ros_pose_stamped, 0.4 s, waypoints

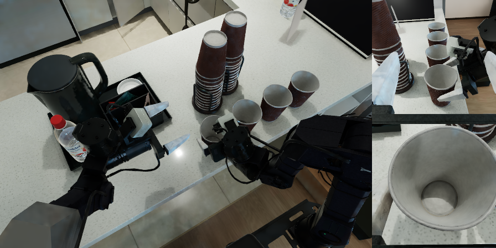R 341 -220 87, 84 -2 -54, -1 -100 1, 98. L 345 -94 253, 3 -100 0, -100 -3 -7, 84. Camera 81 18 736, 44 -24 -87, -47 -88 0
right_pose: {position: {x: 0.3407, y: -0.2198, z: 0.0871}, orientation: {x: 0.876, y: -0.003, z: 0.481, w: 0.007}}
right_gripper: {position: 0.0976}
left_pose: {position: {x: 0.3451, y: -0.0945, z: 0.2529}, orientation: {x: 0.491, y: -0.510, z: 0.524, w: 0.473}}
left_gripper: {position: 0.0845}

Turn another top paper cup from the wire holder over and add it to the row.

right_pose: {position: {x: 0.3143, y: -0.2284, z: 0.1295}, orientation: {x: 0.869, y: 0.007, z: 0.496, w: -0.003}}
right_gripper: {position: 0.0926}
left_pose: {position: {x: 0.3453, y: -0.0945, z: 0.2528}, orientation: {x: 0.492, y: -0.510, z: 0.524, w: 0.472}}
left_gripper: {position: 0.0863}
